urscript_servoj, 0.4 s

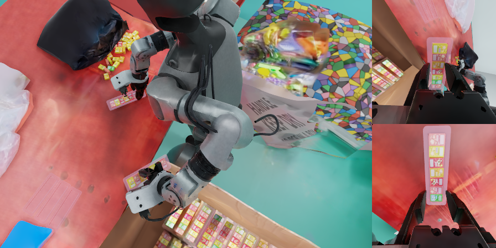R joints -54 -6 52 21 31 71 6, 224 10 16, 10 22 -97, 83 -55 -4, 37. L joints 98 19 46 -28 -102 36 -42, -30 281 222, 71 -2 -71, 63 -43 64, 29. Camera -244 418 1047, 23 -35 -91, -84 -54 0
servoj([-0.9465, -0.1056, 0.9134, 0.3737, 0.5458, 1.2355, 0.1085]) # right
rq_move(139) # right
servoj([1.7178, 0.3233, 0.8029, -0.4937, -1.7737, 0.6245, -0.7261]) # left
rq_move(166) # left

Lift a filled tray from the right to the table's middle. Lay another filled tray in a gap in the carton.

servoj([-0.9524, -0.1045, 0.9186, 0.3772, 0.5436, 1.2309, 0.1153]) # right
rq_move(100) # right
servoj([1.5970, 0.3413, 0.7653, -0.2648, -1.6952, 0.6955, -0.6728]) # left
rq_move(205) # left
